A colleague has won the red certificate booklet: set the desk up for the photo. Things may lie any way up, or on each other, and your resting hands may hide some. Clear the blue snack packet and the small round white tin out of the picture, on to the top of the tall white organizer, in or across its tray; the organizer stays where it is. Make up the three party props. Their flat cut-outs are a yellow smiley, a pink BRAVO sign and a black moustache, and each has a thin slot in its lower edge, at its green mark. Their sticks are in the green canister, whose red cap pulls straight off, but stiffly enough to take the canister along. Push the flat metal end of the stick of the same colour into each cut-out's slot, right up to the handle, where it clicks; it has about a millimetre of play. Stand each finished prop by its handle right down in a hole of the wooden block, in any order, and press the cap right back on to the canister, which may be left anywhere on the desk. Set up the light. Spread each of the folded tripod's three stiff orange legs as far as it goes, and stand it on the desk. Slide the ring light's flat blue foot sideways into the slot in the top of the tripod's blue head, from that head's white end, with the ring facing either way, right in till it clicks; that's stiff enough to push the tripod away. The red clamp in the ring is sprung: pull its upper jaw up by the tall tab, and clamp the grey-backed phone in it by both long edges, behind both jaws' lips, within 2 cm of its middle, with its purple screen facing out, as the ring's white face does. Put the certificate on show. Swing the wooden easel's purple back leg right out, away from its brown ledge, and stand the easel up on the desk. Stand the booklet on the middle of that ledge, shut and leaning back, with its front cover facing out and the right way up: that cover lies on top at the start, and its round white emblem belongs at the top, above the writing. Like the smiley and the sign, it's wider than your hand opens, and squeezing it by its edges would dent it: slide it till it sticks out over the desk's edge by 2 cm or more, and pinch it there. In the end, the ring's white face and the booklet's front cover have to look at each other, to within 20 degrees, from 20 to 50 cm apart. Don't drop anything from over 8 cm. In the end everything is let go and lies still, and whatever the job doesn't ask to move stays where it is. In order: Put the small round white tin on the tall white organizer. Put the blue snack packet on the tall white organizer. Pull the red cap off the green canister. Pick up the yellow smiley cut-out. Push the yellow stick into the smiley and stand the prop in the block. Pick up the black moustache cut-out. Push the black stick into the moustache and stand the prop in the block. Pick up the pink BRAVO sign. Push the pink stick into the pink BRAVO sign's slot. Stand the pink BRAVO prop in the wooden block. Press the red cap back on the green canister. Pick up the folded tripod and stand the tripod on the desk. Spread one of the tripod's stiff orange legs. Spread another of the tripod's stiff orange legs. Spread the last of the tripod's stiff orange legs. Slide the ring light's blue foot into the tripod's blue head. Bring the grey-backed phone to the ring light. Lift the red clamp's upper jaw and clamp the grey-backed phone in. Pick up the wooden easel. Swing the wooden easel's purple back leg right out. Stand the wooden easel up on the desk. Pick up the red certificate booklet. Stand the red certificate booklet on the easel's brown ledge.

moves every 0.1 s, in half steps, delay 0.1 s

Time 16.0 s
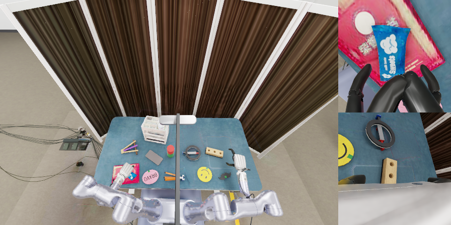C552 R612766351446564555518445581096e624704266 L414806333500600500552500585077e391706289

hold
L501502496
L501502496
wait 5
L501516499
L503528500
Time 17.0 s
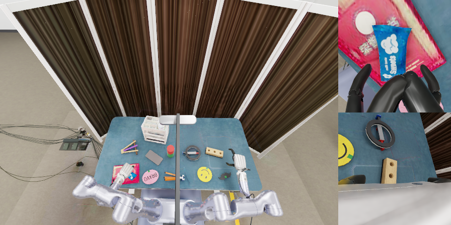C552 R612766351446564555518445581096e624704266 L414807333500600500553500585077e391707289

L503530500500498500500
L501524501
L500520503
L500516503
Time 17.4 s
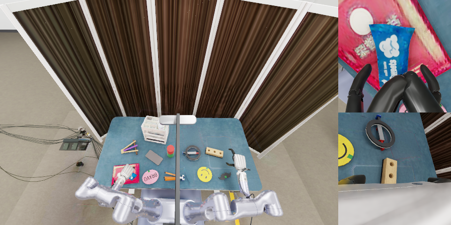C552 R612766351446564555518445581096e624704266 L415812332499600500552501585077e392712288

L499514501501498499500
L499512501
L500512503
L500510503
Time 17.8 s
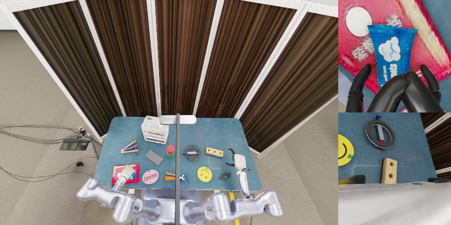C552 R612766351446564555518445581096e624704266 L415815332500600500552500586077e393715288

L500506503500498500460
L500502503500498500460
L500500503500500500460
L500498503500500500460
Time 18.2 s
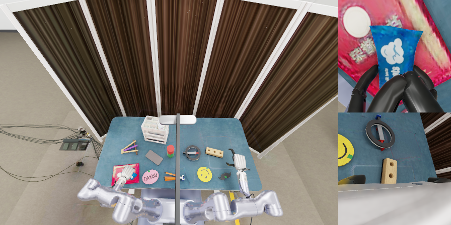C552 R612766351446564555518445581096e624704266 L415816332500600500551500586050e393716288

L500498503500500500460
L500498503500500500460
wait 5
L499478501
L499458501
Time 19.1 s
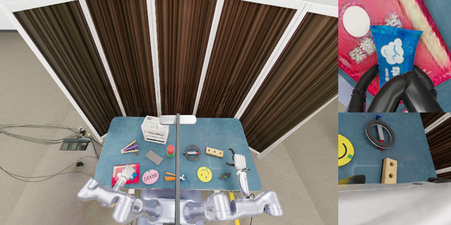C552 R612766351446564555518445581096e624704266 L415816332500600499551501586050e393714288

L497428503
L496410502
L495442503
L493480502
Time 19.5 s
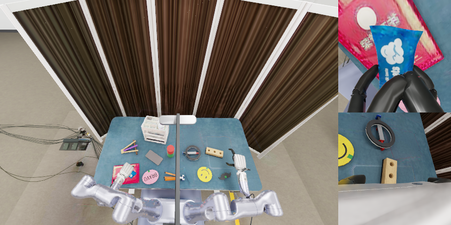C552 R612766351446564555518445581096e624704266 L415802333501600500551500586050e390704289

hold
hold
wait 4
L513470536500496503490
L526440572500492506490
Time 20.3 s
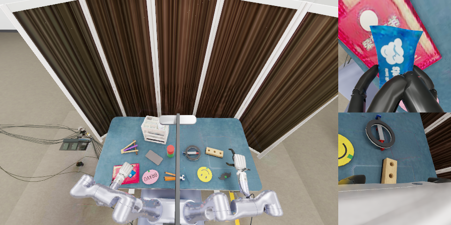C552 R612766351446564555518445581096e624704266 L415800333499600499550501586050e391700290

L536422597502490504490
L533424592499490504490
L536424592500490506490
L535424593500490506490
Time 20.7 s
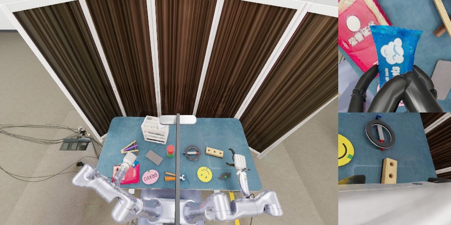C552 R612766351446564555518445581096e624704266 L421786351495600498544504590050e397687300

L539426594500492503490
L538426596503492503490
L541428598503492503490
L539430600503492503490
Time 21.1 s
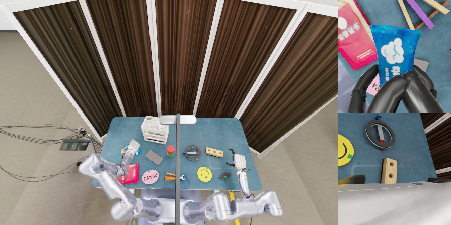C552 R612766351446564555518445581096e624704266 L428773369492600497537506593050e408673308

L536442586
L531454571503496500490
L526462561
L521472543
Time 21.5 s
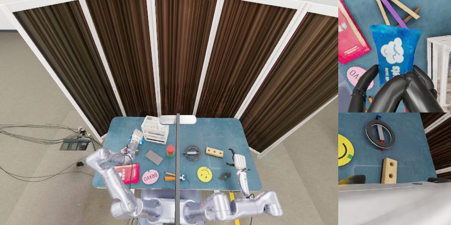C552 R612766351446564555518445581096e624704266 L434762385491600498533505594050e418665312

L519474544501496499490
L521472554501494499490
L532466563503494497490
L526482540
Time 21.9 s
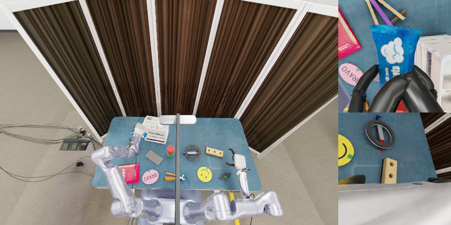C552 R612766351446564555518445581096e624704266 L437756395491600499530504595050e425662314

L528484541503498497490
L530484551501496496490
L536478562503496494490
L528488541
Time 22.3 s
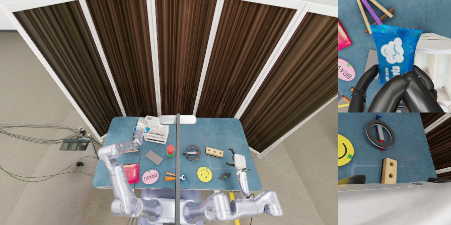C552 R612766351446564555518445581096e624704266 L442751405493600500528502596050e432662317

L529492540501496496490
L534490549503494494490
L544484561504496493490
L533494541
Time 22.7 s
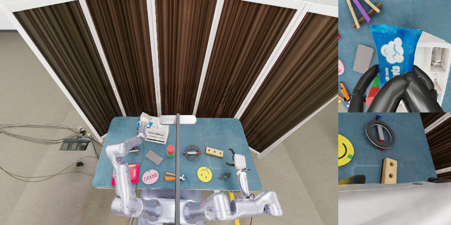C552 R612766351446564555518445581096e624704266 L448748415496600502524499597050e440665320

L532504537503496494490
L530510541503496494490
L530510535501498496490
L519524517
